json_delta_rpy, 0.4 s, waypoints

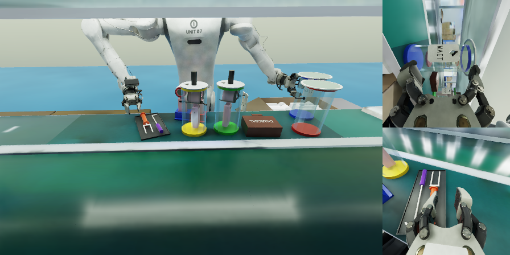R 253 -303 80, 88 36 -32, 39 -92 3, 41. L 39 632 139, 95 30 0, 0 0 100, 112. Camera 1059 6 441, -87 -2 -50, -2 100 -1

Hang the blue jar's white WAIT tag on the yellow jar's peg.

{"right": {"position": {"x": -0.1, "y": 0.0, "z": 0.0}, "rotation": {"roll": 0.1, "pitch": 0.0, "yaw": 0.0}, "grip": 0.35}, "left": {"position": {"x": 14.9, "y": 13.3, "z": -1.6}, "rotation": {"roll": 0.4, "pitch": -1.2, "yaw": -5.7}, "grip": 0.94}}
